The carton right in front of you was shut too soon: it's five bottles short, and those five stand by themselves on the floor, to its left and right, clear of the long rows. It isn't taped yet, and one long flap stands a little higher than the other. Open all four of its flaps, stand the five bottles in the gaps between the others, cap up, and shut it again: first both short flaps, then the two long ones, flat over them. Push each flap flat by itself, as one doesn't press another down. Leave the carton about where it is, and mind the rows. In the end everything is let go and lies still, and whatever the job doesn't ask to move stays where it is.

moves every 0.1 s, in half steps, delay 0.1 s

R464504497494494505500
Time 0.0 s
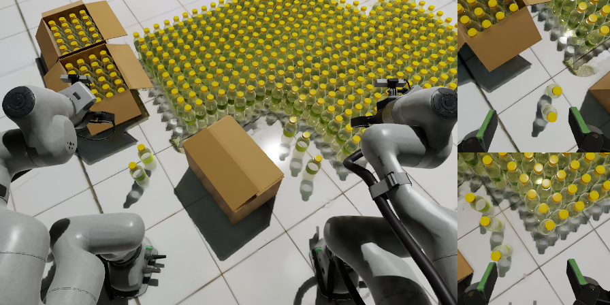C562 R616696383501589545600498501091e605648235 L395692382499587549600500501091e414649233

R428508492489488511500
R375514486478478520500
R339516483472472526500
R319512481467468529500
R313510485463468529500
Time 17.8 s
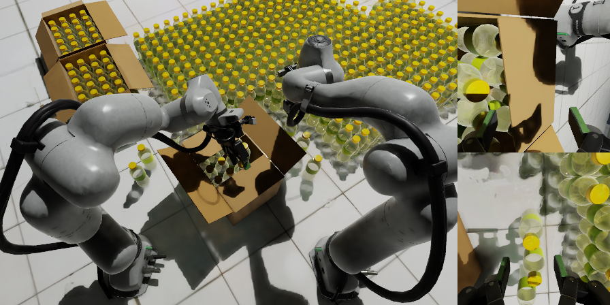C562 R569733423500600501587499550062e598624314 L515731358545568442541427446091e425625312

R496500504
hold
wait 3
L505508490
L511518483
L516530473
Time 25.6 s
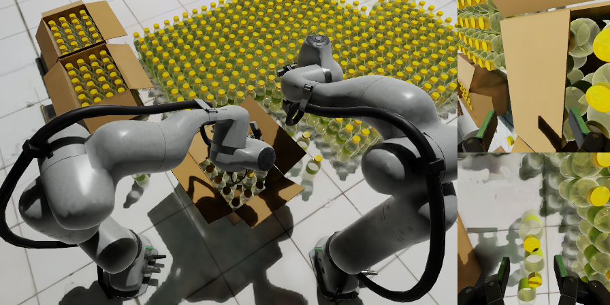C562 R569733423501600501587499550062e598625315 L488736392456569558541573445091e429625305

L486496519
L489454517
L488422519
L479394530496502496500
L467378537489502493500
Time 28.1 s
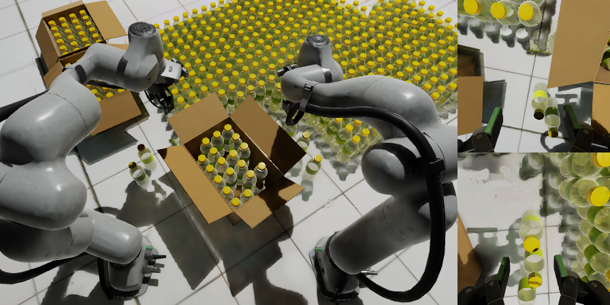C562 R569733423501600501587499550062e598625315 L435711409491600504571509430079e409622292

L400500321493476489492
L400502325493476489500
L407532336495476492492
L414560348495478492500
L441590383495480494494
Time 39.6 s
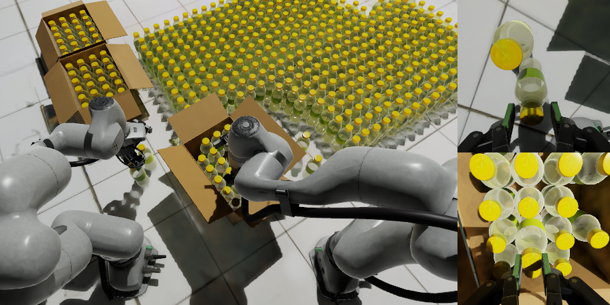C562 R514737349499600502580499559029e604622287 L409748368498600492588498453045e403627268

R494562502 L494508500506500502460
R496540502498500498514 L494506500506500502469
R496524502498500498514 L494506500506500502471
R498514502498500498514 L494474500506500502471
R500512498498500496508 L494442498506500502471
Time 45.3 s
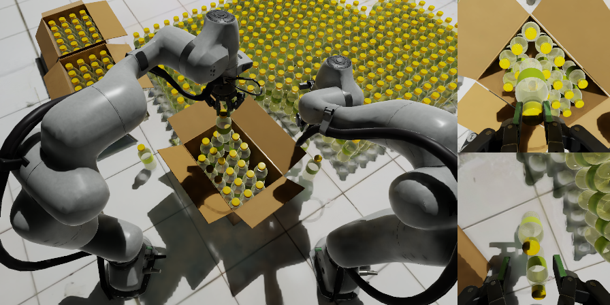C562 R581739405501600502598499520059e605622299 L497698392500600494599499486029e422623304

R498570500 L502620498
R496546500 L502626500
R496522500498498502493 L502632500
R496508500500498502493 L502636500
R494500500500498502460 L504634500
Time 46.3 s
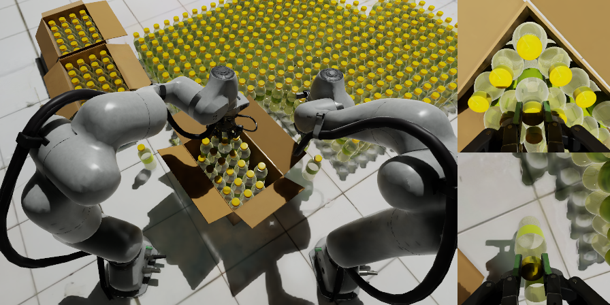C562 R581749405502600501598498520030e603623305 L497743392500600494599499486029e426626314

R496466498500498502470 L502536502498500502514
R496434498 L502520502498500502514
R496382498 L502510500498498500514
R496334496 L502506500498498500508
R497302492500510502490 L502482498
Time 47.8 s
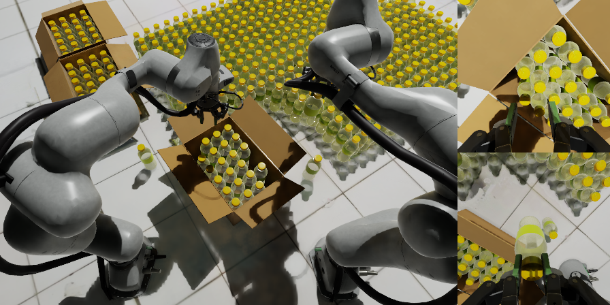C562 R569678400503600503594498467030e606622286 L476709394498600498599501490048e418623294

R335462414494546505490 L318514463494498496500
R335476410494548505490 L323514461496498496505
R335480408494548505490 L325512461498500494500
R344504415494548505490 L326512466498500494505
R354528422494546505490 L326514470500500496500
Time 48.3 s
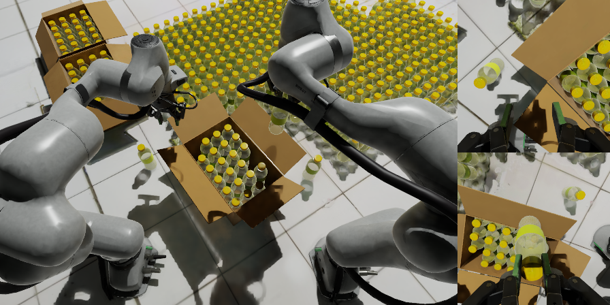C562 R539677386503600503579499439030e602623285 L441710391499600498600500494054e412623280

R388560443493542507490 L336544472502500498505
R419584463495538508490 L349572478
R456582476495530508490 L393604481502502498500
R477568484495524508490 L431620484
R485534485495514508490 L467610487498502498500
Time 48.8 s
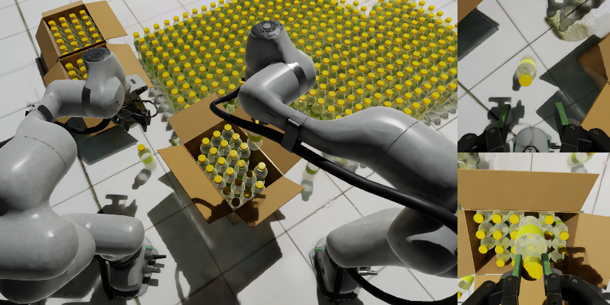C562 R525692380504600501563498422030e599623286 L415721389500600501600500498060e410625273

R487508485497508508490 L485594491
R485490485497504508490 L492560495
R485484485497502508490 L494536500
R485484485497500508490 L494518500
R485484485497500508490 L494512500
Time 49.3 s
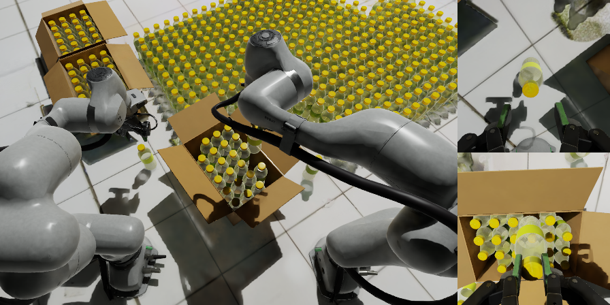C562 R525695380504600501560498420030e599622286 L414731388501600501600499498060e410624275

R485484485497500508490 L494510500
R485484485497500508490 L494510500
R485484485497500508490 L494510500
R485484485497500508490 L494510500
R489484487 L494510500
R495486494 L494510500
R500490496 L494508500
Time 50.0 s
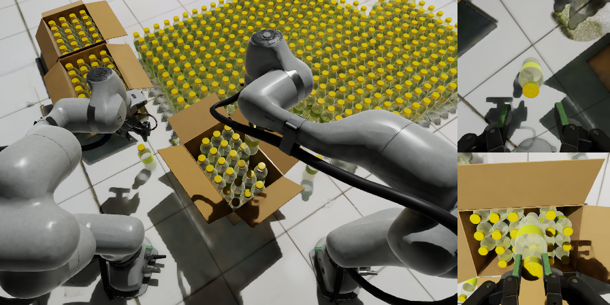C562 R523694378501600500559499419030e599623286 L414732388501600501600499497060e410624275

R502496500 L498504500
L500502502
hold
L502496502
L502496502
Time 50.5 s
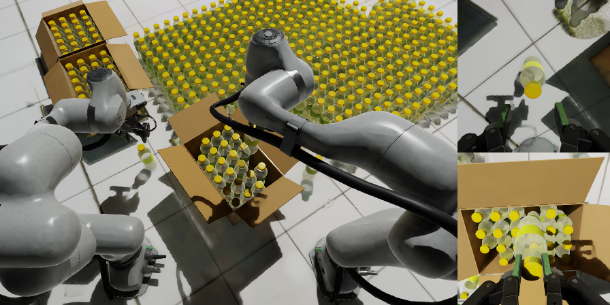C562 R523693378500600500559500419030e599623285 L413733387501600500600499496060e410624276

L502496502
L502496502
L502496502
L502496502
L502496502
L502496502
L504496502
R508526501 L504530504
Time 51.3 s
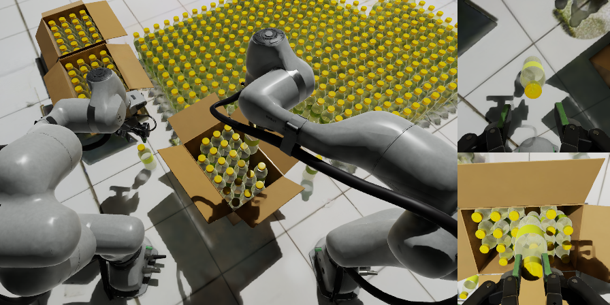C562 R523693378500600500560500420030e599623285 L413733387501600500600499496060e410624277

R514550501 L504566504
R514582501 L504588502
R508604505 L504596496
R503620506 L502576494
R503628506 L502554494
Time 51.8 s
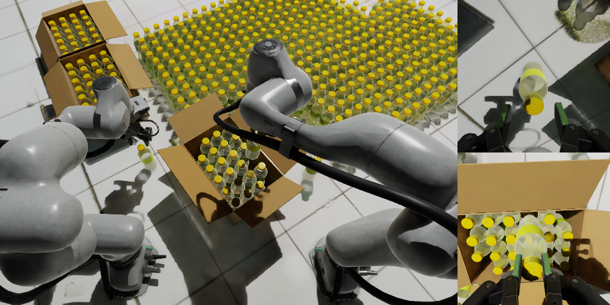C562 R525706378501600498560497420030e598623287 L413745389501600500600499496060e411623283

R503634506 L504530496500498500493
R503638506 L504516496502498500493
R504636504 L502508494502498500460
R502632502 L503506492500498500460
R500616502 L503506492500498500460
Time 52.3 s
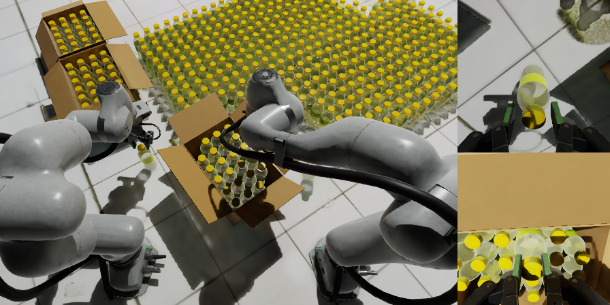C562 R526731379501600497559497420030e596622292 L413748389501600500600499496040e411622287

R500602502 L503504492500498500460
R500578504506498498490 L503504492500498500469
R500562504506498498490 L503502492500498500471
R500538504506498497514 L503470492500498500471
R502522502506498497513 L503436492500498500471
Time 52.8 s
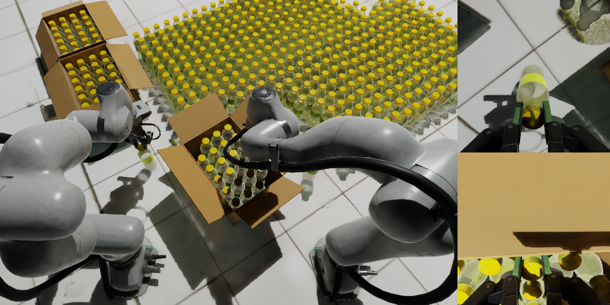C562 R526746379500600496560497420030e593623299 L413748389501600500600499496029e411622285

R502512504508500497513 L503380492
R502506502508500497507 L503332492
R502482500508500497500 L503300492502520500490
R502458500506500497500 L503290490502542500490
R504410498506500497500 L503292488502562500490
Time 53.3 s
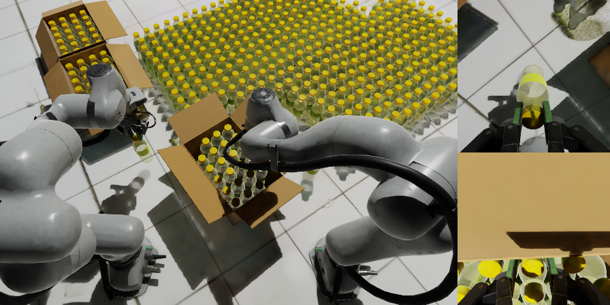C562 R525745379499600497560498420043e593623299 L413727390501600500600499491029e410624277

R508372495504500496500 L503298488502572500490
R533342491 L511304489500578502490
R555330488 L519306492498580502490
R603362486 L559326493498580504490
R642398484 L593344494498580504490
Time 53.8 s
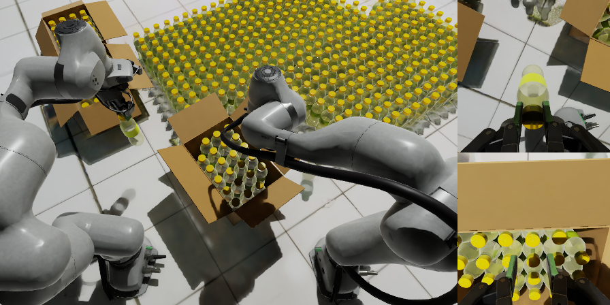C562 R528721380500600499560499420043e597623288 L414691388502600502585499447029e407626268

R674448482500498498508 L635390495498580504490
R688484479500496500508 L663428495496582504490
R695510476500496498510 L681464497496582504490
R699520474500494498500 L689484496494580503490
R691546474502494496506 L681514495494580503490
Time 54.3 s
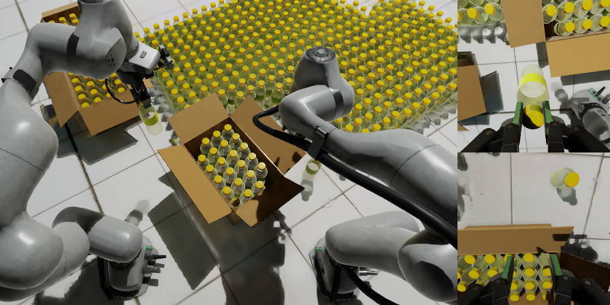C562 R562709381499600498561499421055e605626271 L444675388501600502542502409029e405625274

R681570475502494496500 L673536496494578502490
R635604475502494494506 L630566501496572500490
R592628483504494494500 L592590504498566500490
R549622488504494494500 L550586502498552500490
R525608490504494494500 L522576498500540500490
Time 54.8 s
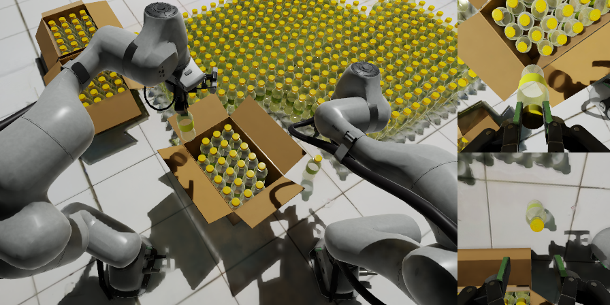C562 R586723378499600498562499422061e607628265 L468688388500600499497499400029e408623284

R514572495504496494500 L509542493500524498490
R512544499504496494500 L505516490502512498490
R510526503504496494500 L505498488502506498490
R510518503504496496500 L505492488
R510518503502496496500 L505490488
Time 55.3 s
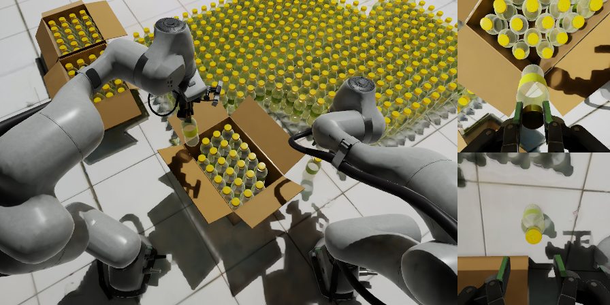C562 R587730377499600499563500422061e607627266 L468695389499600498487498401029e408622286

R510518501502496496500 L505490488
R510518501502496496500 L505490488
R510518501502496496500 L505490488
R510518501502498496500 L505490488
R510518501 L505492490
R510518501 L501494492
R510518501 L498500494
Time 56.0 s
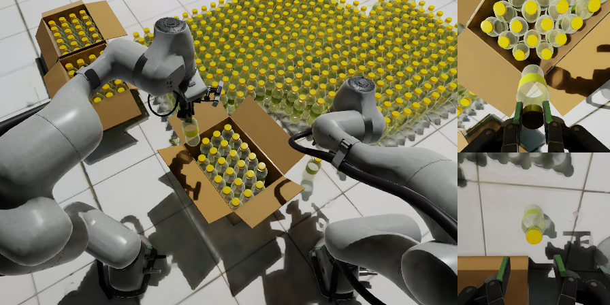C562 R587730377499600499563500422061e607627266 L469693388500600499486499401029e408622285

R510518501 L498502496
R508516501
R504512498
R500508500
R498504500
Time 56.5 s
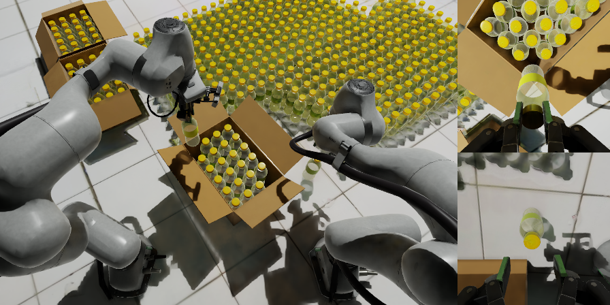C562 R588732377500600499563499423061e607627266 L469693388500600499486499401029e407623284

hold
hold
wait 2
R496502500
R496502500
hold
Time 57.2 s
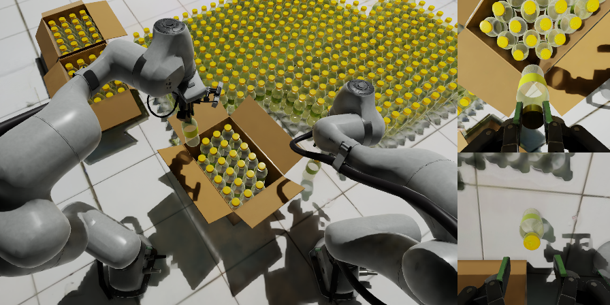C562 R588732377500600500564500423061e607627266 L469693387500600499486499401029e407623284

hold
hold
hold
R502534502 L504524500
R504568502 L508550499
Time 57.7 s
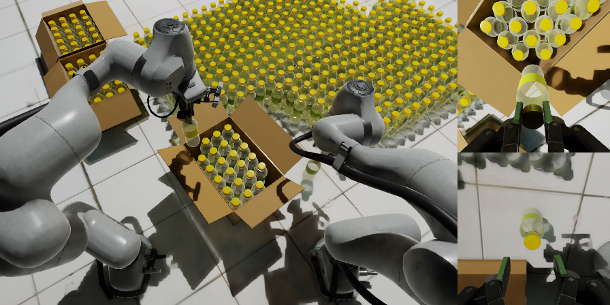C562 R588733377500600500564500423061e607627267 L469694387500600499486500401029e407623284

R504586500 L506582497
R504590498 L504604496
R502568500 L500618498
R502546502 L496624500
R502522502500500498491 L494630502
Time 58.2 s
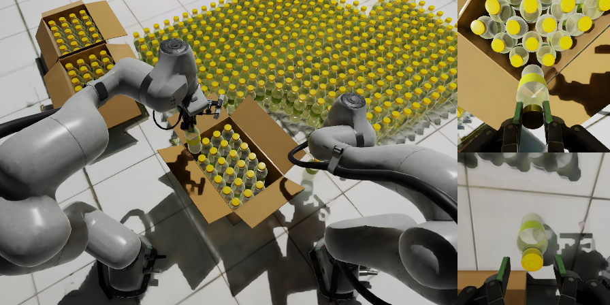C562 R588748377500600500564500423061e606625274 L469711387500600500487500401029e408622286

R502510502500500498491 L494634502
R502502502500500498460 L496634502
R502500500500500500460 L498632504
R500500500500500500460 L498616504
R500498500500500500461 L500600504
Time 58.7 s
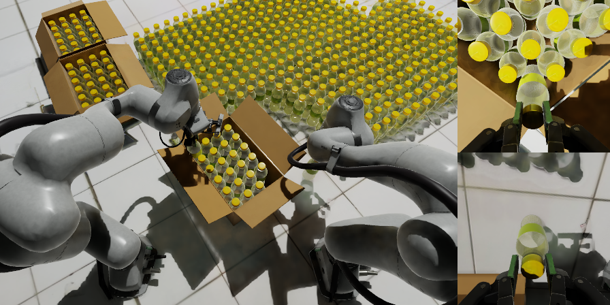C562 R589749377501600499564499423035e606624276 L468734387501600500487500401029e411622291

R500498500500500500470 L500576504
R500496500500500500470 L502558504
R500464500500500500470 L502534504500502502514
R500430500 L502518504500502502511
R500374500 L500508504500502502511
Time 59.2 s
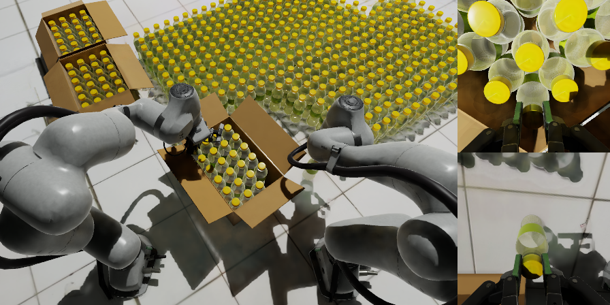C562 R588748377501600499564499423030e606624275 L468747387501600500487500401032e414622298

R500326502 L500504502500502502505
R502308500502480500490 L500480500
R502310496504458500490 L502456498
R503324492502436500490 L502410498
R503336490500424502490 L498374494
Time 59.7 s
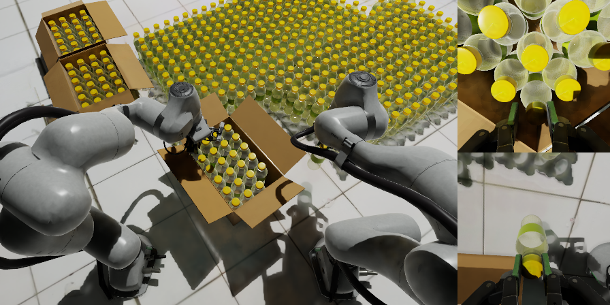C562 R588723379501600500572499430030e608628265 L469743388502600501487501401040e414622296

R501342490498418502490 L494346505
R501344492498416500490 L491334517
R495344492498414500490 L479368562486484501492
R489344489498414500490 L469406608476466498492
R470350479496414500490 L463460652466450497485
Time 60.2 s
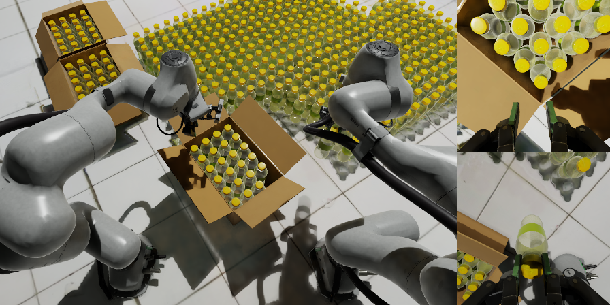C562 R588696378501600502598499478030e615630261 L468712394504600501494501400032e411623293

R454358472496414500490 L467498680460442497492
R427380462498412500490 L474524693456442496485
R409402456498412500490 L482532695456442494492
R394430449496412500490 L492556670458446495487
R382450444496412500490 L500574644462450495493
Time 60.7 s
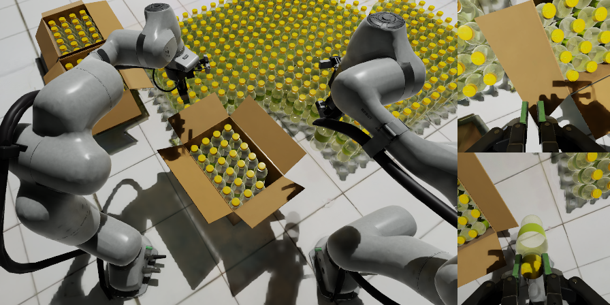C562 R576678373501600503595498530030e621630264 L460711424513598484531481407014e418627318

R376464442496412500490 L515600586464454495489
R373472439494412502490 L525614538466458495494
R375482437494412502490 L524604504472466496493
R375490439494414502490 L519584492478472496500
R388518447494414503490 L510552495486482497500
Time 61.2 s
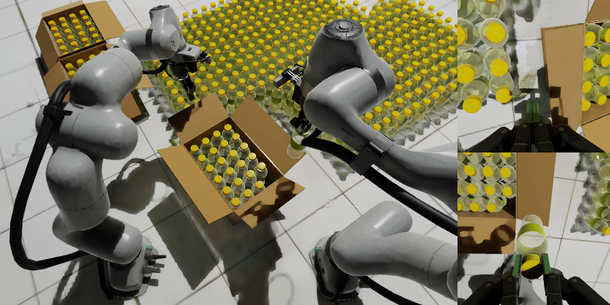C562 R556677365502600503571497570030e624629269 L463727433520594473551466421001e423635337

R397542457496414504490 L502530496492488497500
R426560470496422506490 L498518498494494498500
R450572478496428506490 L496516498496496498500
R473562484496442506490 L494516498
R485548489497452508490 L494516498
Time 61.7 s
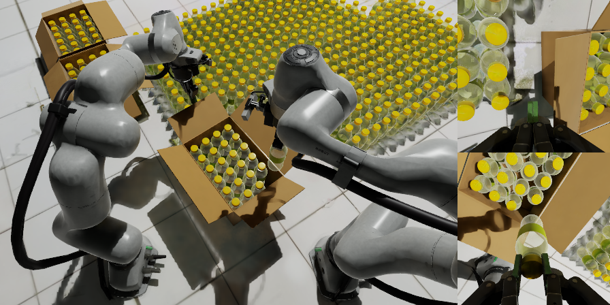C562 R541691359503600501527498596030e624627274 L465730433522593472556464425000e424637339

R493520491499468508490 L494516496
R495500492499480508490 L494516496
R495486492502488506490 L496514496
R495480494502490506490 L498512498
R495478494501492508490 L498512498
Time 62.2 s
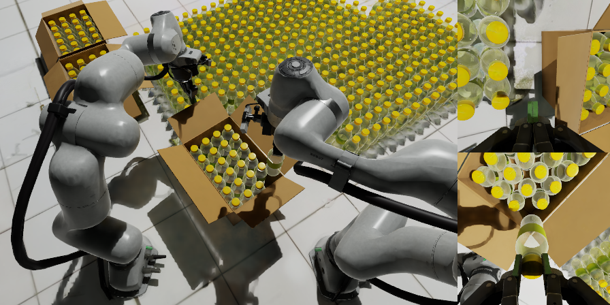C562 R541696359503600500517499598030e624627275 L464731433523593471556464426000e424637339

R495478494502492506490 L498512498
R495478494502492506490 L500510498
R495478494502492506490 L500510500
R495478494502492506490 L500508500
R495478494502494506490 L500508500
R495478494502494506490 L500508500
R495480494502494506490 L500508500
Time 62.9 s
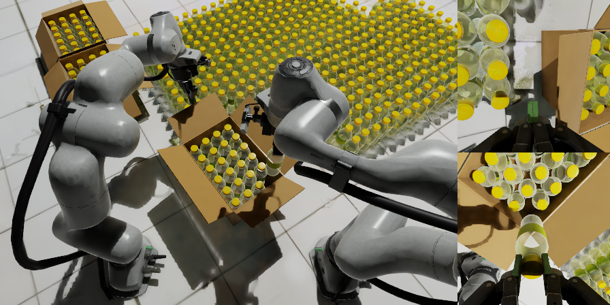C562 R541695359502600501516499599030e624627275 L464731432523593471557463426000e424637339

R495482494500494506490 L502508500
R495484494500496506490 L502508500
R495484494500496506490 L502508500
R495484494500496506490 L500506500
R495484494500496506490 L500506500
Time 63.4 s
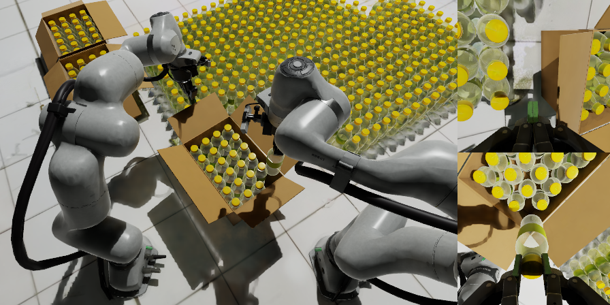C562 R541695359502600501516499599030e625627275 L464732432523593471557463426000e423637339

R495486494500496506490 L500504502
R495486494500496506490 L500504502
R495486494 L502504500
R495488494 L502504500
R495490494 L502504500
R495490494 L500504502
